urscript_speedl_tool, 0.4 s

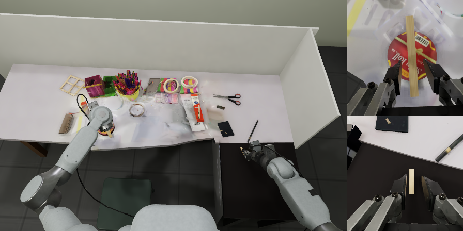R 406 1206 462, -16 81 57, 96 0 28, 26. L -338 1175 578, -18 94 30, 85 0 53, 32. Camera 1233, 2 88 48, 100 -2 0

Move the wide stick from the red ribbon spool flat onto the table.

speedl(in_tool([-0.015, 0.002, 0.028, -0.01, 0.00, 0.00]), a=5) # right
rq_move(189) # right
speedl(in_tool([-0.013, 0.000, 0.040, 0.00, -0.01, 0.00]), a=5) # left
rq_move(174) # left
